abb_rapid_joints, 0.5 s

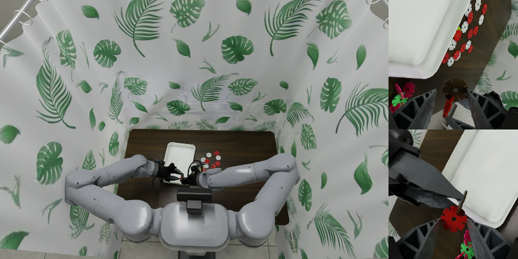R joints -12 -51 -31 -122 125 -4 -27, 279 77 121, 22 64 -74, 39 -75 -54, 31. L joints 10 -24 35 -104 -156 35 0, 296 93 118, 0 -81 -59, 39 -54 75, 38. Camera -122 -12 1320, 52 3 -85, 3 -100 -1
T_ROB_R: MoveAbsJ [-11.8,-51.4,-30.7,-121.6,124.5,-3.8,-26.8], vmax, fine, tool0;
T_ROB_R: g_MoveTo 30.6;
T_ROB_L: MoveAbsJ [9.9,-23.6,34.8,-103.8,-156.5,35.0,0.5], vmax, fine, tool0;
T_ROB_L: g_MoveTo 37.5;

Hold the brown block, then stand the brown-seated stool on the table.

T_ROB_R: MoveAbsJ [-12.0,-51.4,-30.8,-121.7,124.6,-3.6,-26.8], vmax, fine, tool0;
T_ROB_R: g_MoveTo 24.4;
T_ROB_L: MoveAbsJ [9.9,-24.3,34.8,-103.3,-159.8,34.5,2.2], vmax, fine, tool0;
T_ROB_L: g_MoveTo 36.8;
